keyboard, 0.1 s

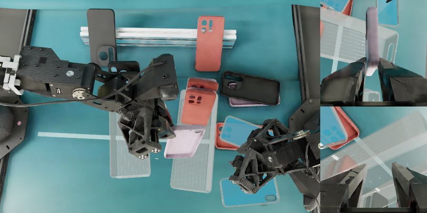R 163 639 67, -25 97 6, -58 -10 -81, 28. L 9 557 114, 64 74 -22, 8 -34 -94, 12. Camera 790, -2 96 28, 100 2 0

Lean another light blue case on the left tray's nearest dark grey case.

R> d11 f7 w5 q2 l2 L> d5 f1 w3 i2 e2 l1 x12
